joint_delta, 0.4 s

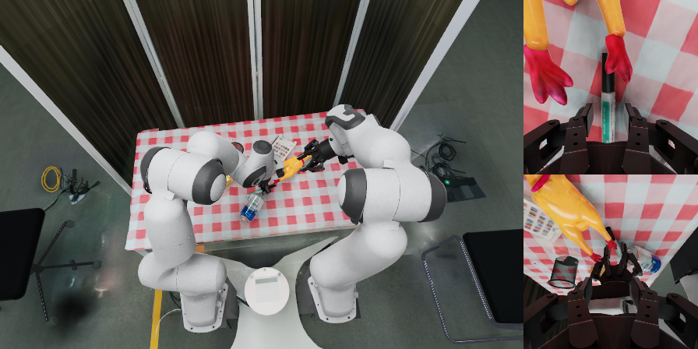R joints 15 -3 -24 -143 51 116 -1, 428 -170 196, -3 73 -68, -100 -5 0, 46. L joints -8 20 -21 -139 20 156 -22, 408 -4 29, -1 2 -100, -94 -35 0, 36. Camera -190 11 1254, 48 -1 -88, -6 -100 -2

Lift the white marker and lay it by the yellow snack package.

R500500500500500500500501 L492516510506511509492464
